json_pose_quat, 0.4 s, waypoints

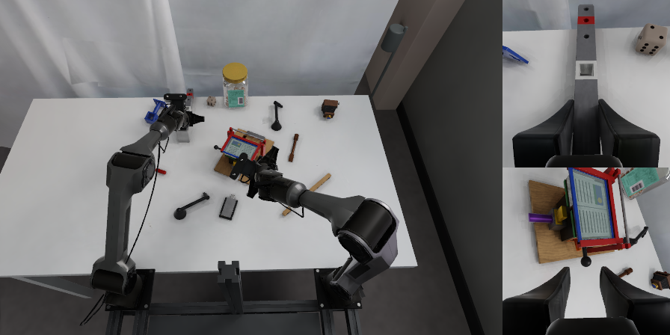R 333 -74 131, 66 9 -75, 69 -47 55, 31. L 609 200 29, 64 -1 -77, -1 -100 0, 24. Camera -142 -38 951, 50 -1 -87, -1 -100 1
{"right": {"position": [0.333, -0.074, 0.131], "rotation": [0.148, 0.793, 0.494, 0.323], "gripper": 0.031}, "left": {"position": [0.609, 0.200, 0.029], "rotation": [0.002, 0.940, -0.005, 0.341], "gripper": 0.024}}

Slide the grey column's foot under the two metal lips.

{"right": {"position": [0.333, -0.083, 0.151], "rotation": [0.127, 0.802, 0.470, 0.346], "gripper": 0.060}, "left": {"position": [0.611, 0.200, 0.048], "rotation": [0.003, 0.938, -0.005, 0.346], "gripper": 0.000}}
